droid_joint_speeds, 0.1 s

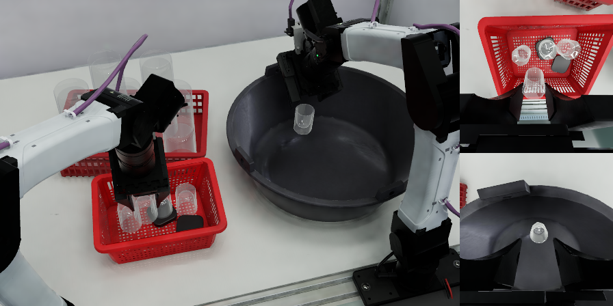R joints 9 98 70 -27 2 3, 405 -246 97, 57 5 -82, 9 -100 0, 63. L joints -46 81 62 -55 -15 -41, 205 124 115, 36 -1 -93, -5 -100 0, 40. Camera -434 140 885, 67 -18 -72, -26 -97 0

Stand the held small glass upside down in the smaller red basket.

[-0.02, 0.05, -0.15, 0.19, -0.01, -0.02, 0.32, -0.08, -0.05, -0.47, 0.45, -0.07, -0.08, 1.00]
